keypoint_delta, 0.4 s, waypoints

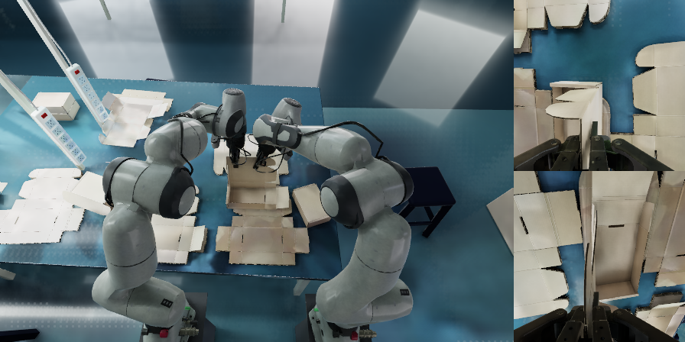R 8 986 699, -36 92 -14, -1 -16 -99, 3. L -80 982 703, -2 98 -18, 1 18 98, 7. Camera 1170, 1 83 56, 100 -1 0

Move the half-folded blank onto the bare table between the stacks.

R500500500501499496501501505 L501502495501502509501501500
